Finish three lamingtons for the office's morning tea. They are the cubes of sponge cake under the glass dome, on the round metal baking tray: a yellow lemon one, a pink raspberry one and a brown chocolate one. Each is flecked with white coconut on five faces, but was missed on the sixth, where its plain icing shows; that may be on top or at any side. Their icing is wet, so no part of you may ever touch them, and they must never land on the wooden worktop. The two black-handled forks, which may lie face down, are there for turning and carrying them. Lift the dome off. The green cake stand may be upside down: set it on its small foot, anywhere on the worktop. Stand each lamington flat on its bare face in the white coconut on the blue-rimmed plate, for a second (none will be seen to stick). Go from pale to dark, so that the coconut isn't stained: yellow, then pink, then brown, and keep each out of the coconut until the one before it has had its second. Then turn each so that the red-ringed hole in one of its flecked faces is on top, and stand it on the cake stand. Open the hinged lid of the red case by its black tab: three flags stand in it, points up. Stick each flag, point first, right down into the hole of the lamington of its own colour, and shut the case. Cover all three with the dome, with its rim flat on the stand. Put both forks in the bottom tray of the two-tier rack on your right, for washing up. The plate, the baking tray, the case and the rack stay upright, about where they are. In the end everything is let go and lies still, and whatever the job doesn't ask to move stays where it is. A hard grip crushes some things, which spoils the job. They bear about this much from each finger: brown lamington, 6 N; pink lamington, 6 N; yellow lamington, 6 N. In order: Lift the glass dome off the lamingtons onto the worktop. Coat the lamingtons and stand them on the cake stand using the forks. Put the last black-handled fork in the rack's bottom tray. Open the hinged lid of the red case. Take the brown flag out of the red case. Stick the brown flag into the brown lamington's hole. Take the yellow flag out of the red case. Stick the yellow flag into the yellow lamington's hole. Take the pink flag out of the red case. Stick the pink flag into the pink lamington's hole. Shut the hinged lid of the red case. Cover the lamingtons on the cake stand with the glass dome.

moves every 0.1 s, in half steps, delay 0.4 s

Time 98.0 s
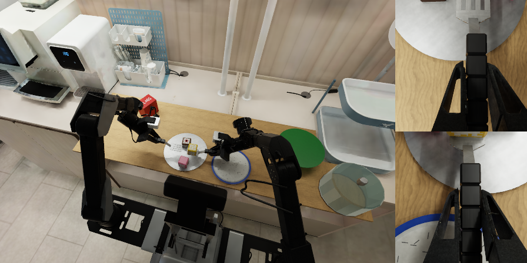C555 R513704365422562509512500599016 L458693374559580490484499401016

R554486477498506499490 L556486483500506500490
R572484468499506498490 L574486476502510499490
R585488463499506496490 L576492475502510499490
R593496461497508497490 L574502476502508499490
R593502461495508497490 L574508476500508500490
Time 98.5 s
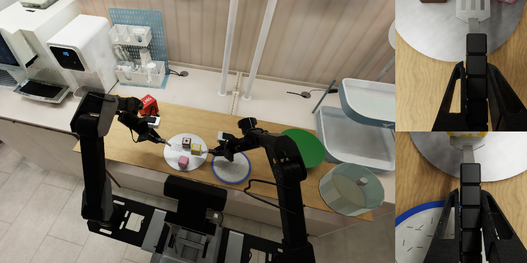C555 R519701364423562510514500599016 L460692373559580490485499401016

R591512459495508497490 L574514474500508500490
R589518460495510497490 L574520476500508500490
R573522464495508497490 L572526475500506500490
R560524469495506497490 L570528475499506502490
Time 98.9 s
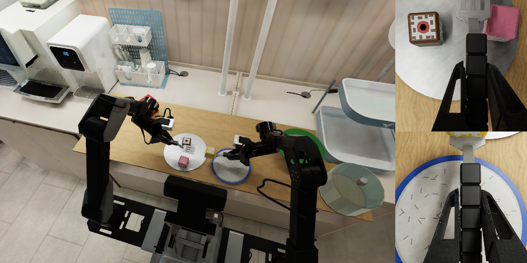C555 R533699358424563514517499599016 L472690370559580488481500402016

R545522475 L570526475501506502490
R538518479498504499490 L572526476
R522518488495502491490 L546516488
R506520492493500483490 L519508495
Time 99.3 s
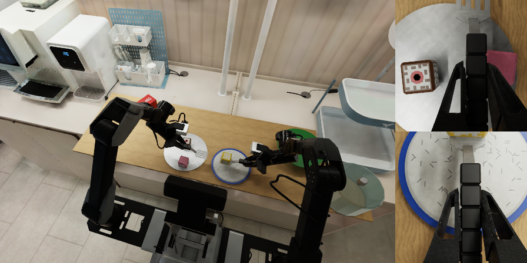C555 R551702351426565517522500598016 L488693365560579486477500403016

R493508498492500477490 L503504503
R487498499493498473490 L501502504
R484486500494496471490 L501502504
R482482501491496467490 L501502504
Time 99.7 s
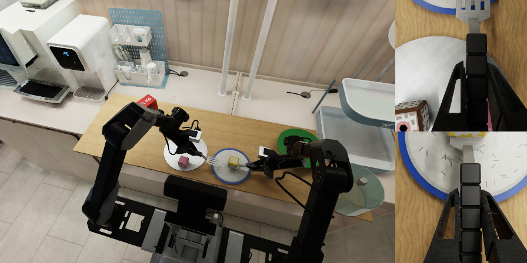C555 R558705348429569517525501597016 L499697360558579483473499404016

R480480501492496469490
R480480501492496471490
R493490498495498483490
R503498495498498492490
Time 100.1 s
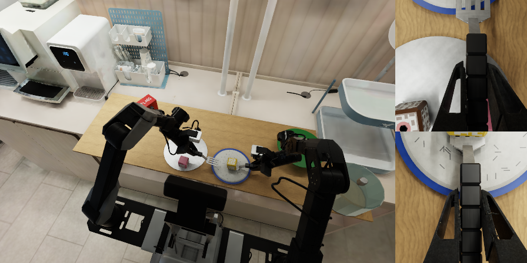C555 R557705348444582513526502597016 L499697360558580483474499404016

R518502491 L504500499
R528504488 L510500497
R532504489498500501490 L512500497
R534506487499500502490 L512500497
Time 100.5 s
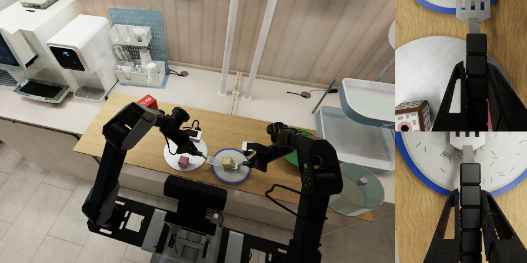C555 R555701349457590510524500597016 L499697361558580484474500403016

R534506487499500504490 L513500494
R531506485 L513500494
R524498483499498504490 L513500494
R517492479497496505490 L514500496
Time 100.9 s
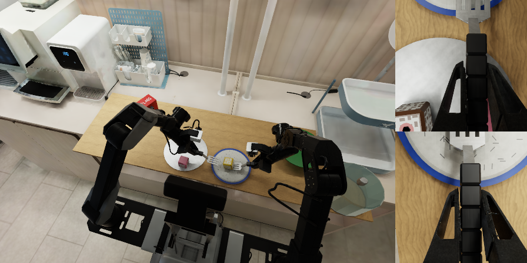C555 R560701348456589510524500597016 L500697361558580484475500403016

R510496485 L508500498
R502502493 L503500497
R499504496
R499504496
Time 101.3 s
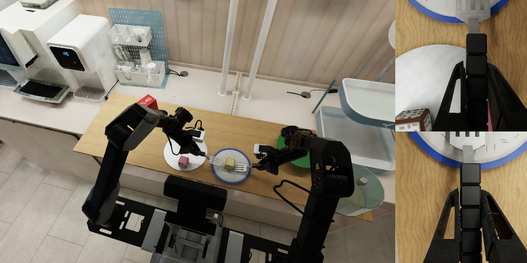C555 R565700346453588511523500597016 L502697360558580484475499403016

R498504494
R499504496
R499504496
R499504498
R499504498
hold
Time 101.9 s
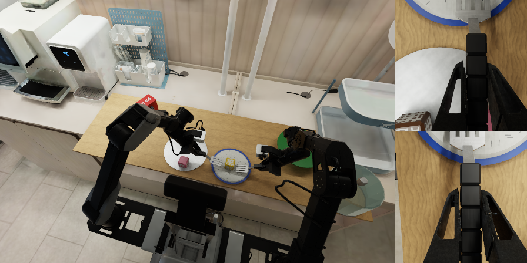C555 R566700345453588510523501597016 L503697360558580484475500403016

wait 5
R498504501500502500490 L505500505500504500490
R494506502499506498490 L511500510
R492508502499508498490 L514502515500506500490
R488508501499506498490 L514502513500508500490
R488506501 L518500506
R490504501 L520498499
